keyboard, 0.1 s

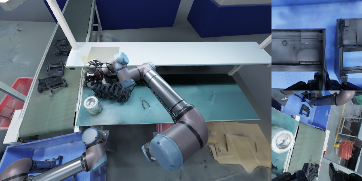R -299 593 426, -79 61 -10, -55 -77 -33, 43. L -746 1432 -198, 1 100 8, -99 2 -14, 14. Camera 1032, 2 85 53, 100 -2 0

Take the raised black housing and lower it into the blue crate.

R> x1 L> d1 f1 x14
